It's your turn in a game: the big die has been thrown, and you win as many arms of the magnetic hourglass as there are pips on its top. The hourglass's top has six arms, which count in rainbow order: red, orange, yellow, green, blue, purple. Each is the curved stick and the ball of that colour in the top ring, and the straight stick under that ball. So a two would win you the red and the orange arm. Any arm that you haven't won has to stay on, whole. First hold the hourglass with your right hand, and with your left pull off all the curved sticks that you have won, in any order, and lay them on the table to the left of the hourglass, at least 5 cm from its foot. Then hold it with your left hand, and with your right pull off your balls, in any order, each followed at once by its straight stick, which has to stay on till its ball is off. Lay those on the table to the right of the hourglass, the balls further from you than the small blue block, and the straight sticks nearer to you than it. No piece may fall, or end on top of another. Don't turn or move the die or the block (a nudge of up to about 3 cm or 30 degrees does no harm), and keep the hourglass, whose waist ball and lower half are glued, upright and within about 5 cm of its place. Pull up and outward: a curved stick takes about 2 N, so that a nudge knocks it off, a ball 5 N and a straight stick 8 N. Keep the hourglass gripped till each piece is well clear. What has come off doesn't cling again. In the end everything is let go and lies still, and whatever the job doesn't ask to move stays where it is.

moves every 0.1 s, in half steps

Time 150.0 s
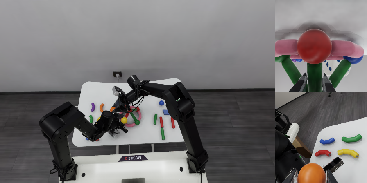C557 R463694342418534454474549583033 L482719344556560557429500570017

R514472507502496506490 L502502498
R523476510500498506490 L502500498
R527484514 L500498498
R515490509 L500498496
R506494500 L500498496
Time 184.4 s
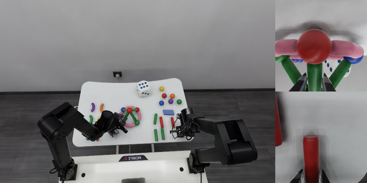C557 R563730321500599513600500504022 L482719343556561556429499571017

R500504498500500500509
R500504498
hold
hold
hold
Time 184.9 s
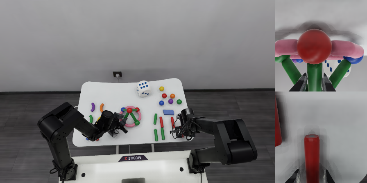C557 R563730320500599513600500504027 L482719343556561556429499571017

hold
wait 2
R500482500 L502500500500500500519
R500466500 L502500500500500500519
R501430486498500500540 L491492489500500500515
R504402468496500500540 L478492476
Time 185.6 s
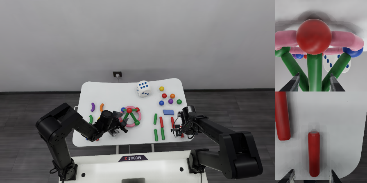C557 R564720321499599516600500504051 L481716343557558558429499571034

R505392448494500500540 L464486464494502504500
R506394436492498499522 L453482453494502504500
R506420444492500499510 L446480442494502504500
R505446458492500499500 L442480438494502504500
R502476476 L448480442492502503540
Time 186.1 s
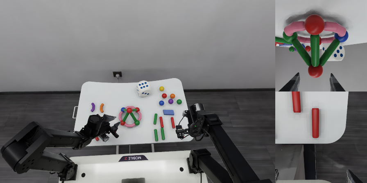C557 R565701312500599514600500505082 L470707333557557559429499570041

R501490490 L453482447492502505540
R500496498 L463490453490502505534
L469498460490502505515
L482510473490504505505
L491518483490504505500
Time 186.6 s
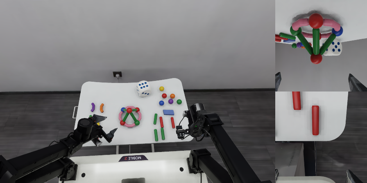C557 R565701311500599513600500505082 L464701327557558559429499570082

L497518488492502505500
L499514490494502504500
L497512492494500504500
L496512494494500504500
L498508496
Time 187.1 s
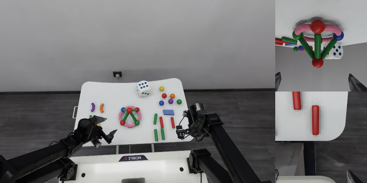C557 R565700311500599513600500505082 L464703326556560557430499571082

L498504498
hold
hold
hold
hold
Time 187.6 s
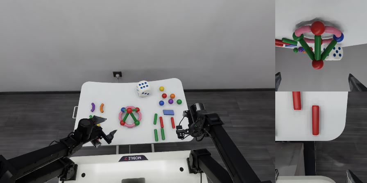C557 R565700311500599513600500505082 L463703326556561556430500571082

hold
hold
hold
hold
hold
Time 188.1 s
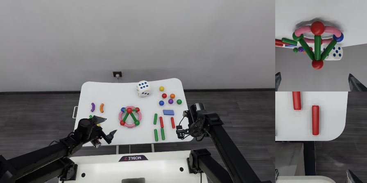C557 R565700311500599513600500505082 L463703326556561556429500571082

hold
hold
hold
hold
hold
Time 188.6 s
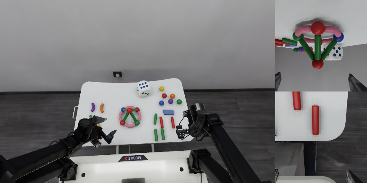C557 R565700311500599513600500505082 L463703326556561556430500571082

done
